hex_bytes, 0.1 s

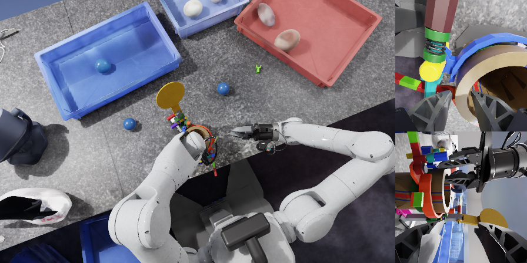R 148 1027 261, -100 4 0, -4 -100 4, 44. L 25 1069 192, 21 96 16, -54 -2 84, 23. Camera 1257, 0 97 24, 100 0 0

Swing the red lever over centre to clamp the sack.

7E67EA7C68307FB80972F8008017D7800800800B1E
